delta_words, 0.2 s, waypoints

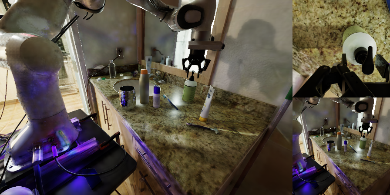R 263 175 636, 1 100 0, -98 1 22, 53. Camera 327, 1 44 90, 100 -2 0

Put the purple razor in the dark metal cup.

R left 9 up 55 near 10 cw 3 close 1
